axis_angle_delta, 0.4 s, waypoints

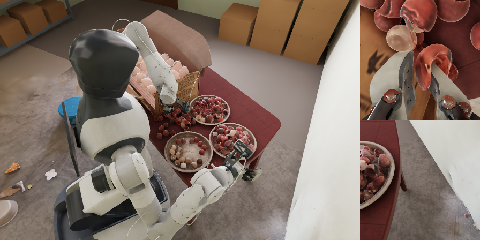R 458 -344 288, 93 25 -27, 26 -97 -3, 126. L 312 225 70, 5 29 -96, -57 -78 -26, 10. Camera 3 -717 1123, 25 61 -75, 93 -38 0

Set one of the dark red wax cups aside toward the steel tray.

left position: 0.0 -0.7 1.8; rotation: -0.61 -0.58 -0.54 0.6; gripper: 0.0
